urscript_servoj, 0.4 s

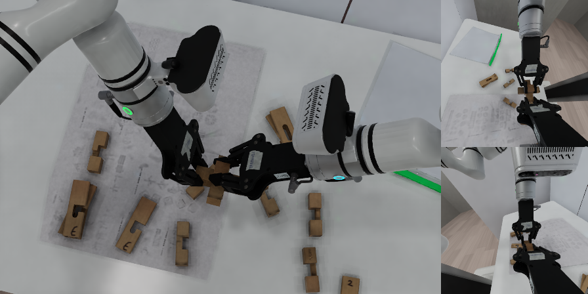R joints 70 91 -163 -37 -14 -67 90, 348 32 192, -18 79 -58, 96 1 -29, 19. L joints -66 -95 -73 -44 -86 94 241, 343 67 175, -23 -42 -88, -96 -2 26, 19. Camera 157 -17 949, 28 7 -96, 26 -97 0
servoj([1.2209, 1.5800, -2.8368, -0.6429, -0.2387, -1.1712, 1.5666]) # right
rq_move(177) # right
servoj([-1.1589, -1.6652, -1.2700, -0.7636, -1.5021, 1.6416, 4.2036]) # left
rq_move(178) # left

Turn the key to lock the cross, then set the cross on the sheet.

servoj([1.2155, 1.5817, -2.8272, -0.6458, -0.2449, -1.1695, 1.5716]) # right
rq_move(121) # right
servoj([-1.1617, -1.6654, -1.2702, -0.7619, -1.4992, 1.6447, 4.2045]) # left
rq_move(255) # left
